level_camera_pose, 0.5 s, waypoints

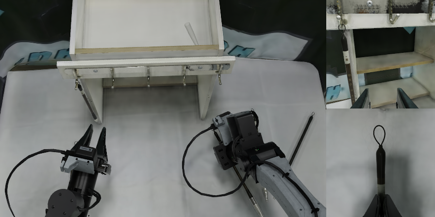R 171 991 304, -18 91 37, 90 0 44, 6. L -154 808 286, 21 -12 97, 98 2 -21, 28. Camera 1058, 0 92 39, 100 0 0
R543748326482591537590500544006 L461702322521488597598502479028

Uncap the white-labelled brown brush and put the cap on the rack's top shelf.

R537729318471577556589501545000 L469708318544500590590498456033
